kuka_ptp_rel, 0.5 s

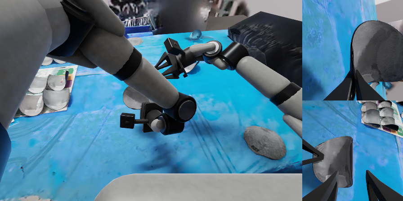R joints -31 38 -29 -111 12 5 -71, 508 31 233, -8 85 -52, 90 29 33, 38. L joints -90 8 -112 -103 -65 -55 -93, 435 83 127, 82 42 -39, 46 -9 88, 5. Torso joints 560. Base. Camera 64 58 549, 70 -1 -72, 0 -100 1

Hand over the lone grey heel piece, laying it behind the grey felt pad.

R: GRIP(37.7)
L: GRIP(0.7)
SET_base({forward 23.4, left 8.3, turn_left -2.47})
